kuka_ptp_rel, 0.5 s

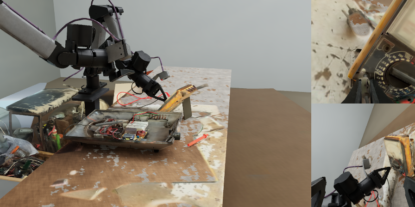R joints 53 99 59 33 2 60, 320 20 260, 62 77 -13, 32 -40 -86, 88. L joints -24 104 34 36 -10 -33, 397 252 54, 81 -18 -55, 5 -93 37, 9. Camera 671 -977 448, -23 92 -31, 97 25 0

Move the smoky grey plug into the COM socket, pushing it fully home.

R: GRIP(89.2)
L: PTP_REL {A1 0.17, A2 2.70, A3 1.57, A4 0.85, A5 -0.41, A6 -0.26}
L: GRIP(0.0)
